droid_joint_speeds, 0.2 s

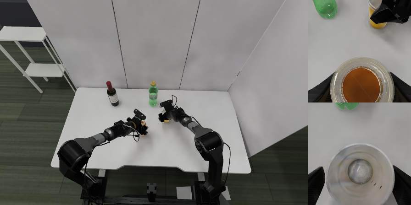R joints 28 117 -77 -2 26 3, 434 -79 79, 45 24 -86, 46 -89 0, 80. L joints -37 93 -52 3 15 -1, 329 66 127, 48 -37 -79, -61 -79 0, 57. Camera -112 -16 1055, 55 2 -84, 5 -100 1

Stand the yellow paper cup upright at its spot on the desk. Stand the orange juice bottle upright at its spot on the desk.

[0.00, -0.01, 0.02, 0.01, -0.02, 0.00, 0.28, 0.00, 0.00, 0.00, -0.02, 0.00, 0.02, 0.57]
